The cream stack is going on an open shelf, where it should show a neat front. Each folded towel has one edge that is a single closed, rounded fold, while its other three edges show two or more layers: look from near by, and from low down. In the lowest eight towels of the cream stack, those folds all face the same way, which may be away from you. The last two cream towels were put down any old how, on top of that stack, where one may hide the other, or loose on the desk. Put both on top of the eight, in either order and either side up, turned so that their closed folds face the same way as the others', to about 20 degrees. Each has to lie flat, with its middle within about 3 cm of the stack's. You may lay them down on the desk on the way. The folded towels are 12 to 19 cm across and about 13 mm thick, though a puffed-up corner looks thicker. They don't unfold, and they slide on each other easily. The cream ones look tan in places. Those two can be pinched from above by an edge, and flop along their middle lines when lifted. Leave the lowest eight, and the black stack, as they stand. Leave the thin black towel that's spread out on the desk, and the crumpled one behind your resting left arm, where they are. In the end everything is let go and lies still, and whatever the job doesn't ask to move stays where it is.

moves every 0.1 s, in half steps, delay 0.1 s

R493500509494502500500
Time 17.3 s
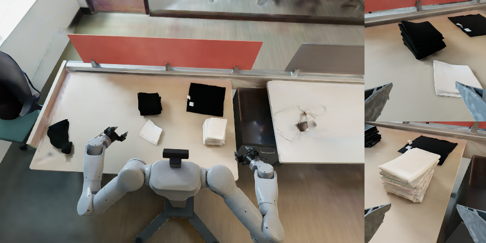C562 R592805361472557577594501533082e588737244 L396805395534558574591500458083e387763271

R483500517488504501500
R476496524488502501500
R476498524490502501500
R476498524490504501500
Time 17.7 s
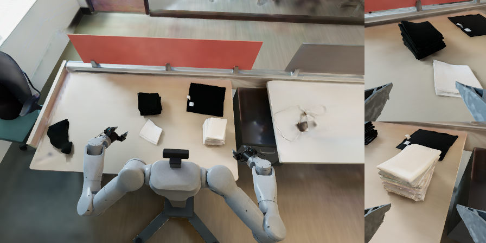C562 R590806364474563573595504530082e590737246 L396805395534558574591500458083e387763271

R480496522490502503500
R480494522490502503494
R480496524490504501494
R474496526490502501500
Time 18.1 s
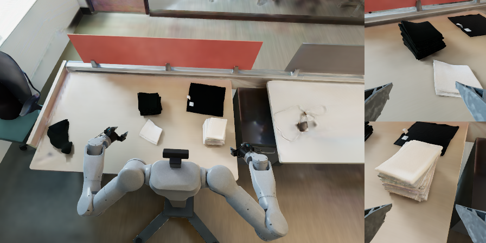C562 R586806368476569568596508526078e593738250 L396805395534558574591500458083e387763271

R476496526490502501500
R476496526490502501500
R478496522490502501500
R478496522490502499500
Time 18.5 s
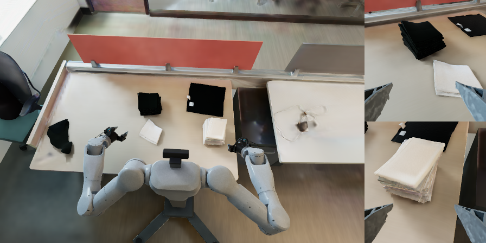C562 R583806371477574564597511522077e597739255 L396805395534558574591500458083e387763271

R478498524490504499500
R474496524490504501500
R474496524490504501500
R474496526488502501500e528486552
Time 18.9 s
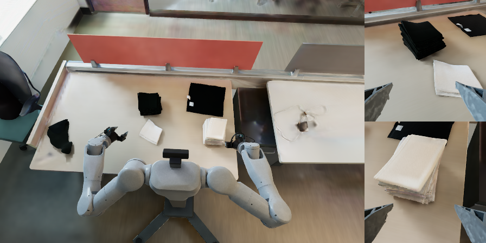C562 R579806375480579558598513517077e601741261 L396805395534558574591500458083e387763271

R478498522490502501500e526480548
R483500519490502497493
R481502520488504499493
R478498524490504499500
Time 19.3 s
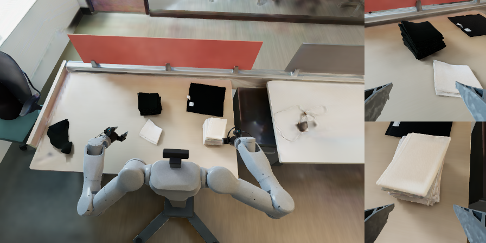C562 R574806380482584551598515511072e606738272 L396805395534558574591500458083e387763271

R480500524490504497500
R480500524488504499500
R482498522490502499500
R484498523492504497500
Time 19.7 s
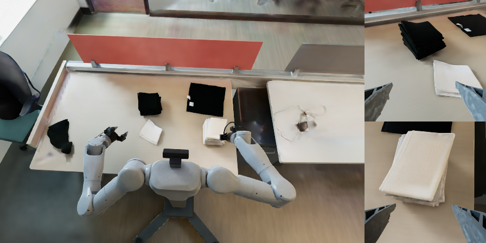C562 R570806384484588544599515506070e610735283 L396805395534558574591500458083e387763271

R482500524490506499500
R480500524488504499500
R480498526490504497500
R480498526490506497500
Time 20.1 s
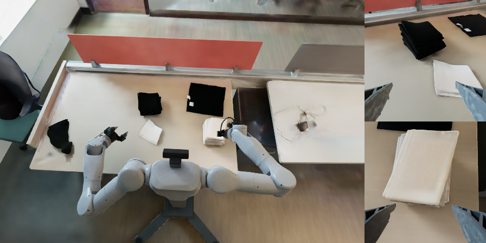C562 R567806387486592537599515500070e611731295 L396805395534558574591500458083e387763271

R484498521492504499500
R484498523492504497494
R482498525490506497494
R478496528490504497500
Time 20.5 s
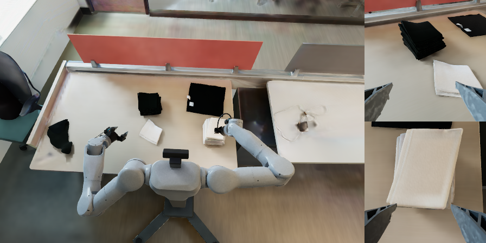C562 R563807391489595530599514494066e611727306 L396805395534558574591500458083e387763271

R480496528490506497500
R480496528490506497500
R484496523492504497500e486494547
R484498523492504497500e484496545
